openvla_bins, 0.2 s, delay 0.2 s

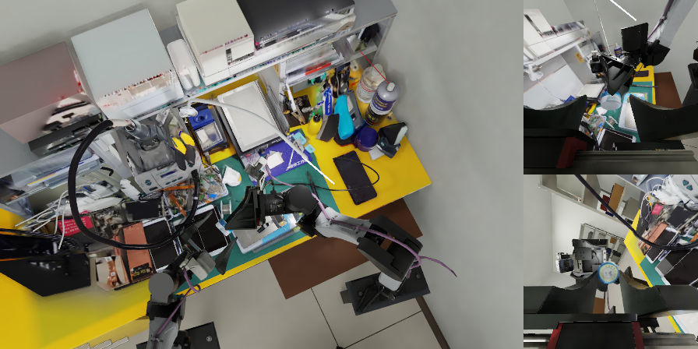R -83 122 1244, -99 9 -13, -14 -7 99, 42. L -101 134 1225, 73 -68 4, 67 73 14, 87. Camera 1463, -1 -27 -96

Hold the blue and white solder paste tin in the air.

128 128 128 128 128 128 0 128 128 128 128 128 128 255
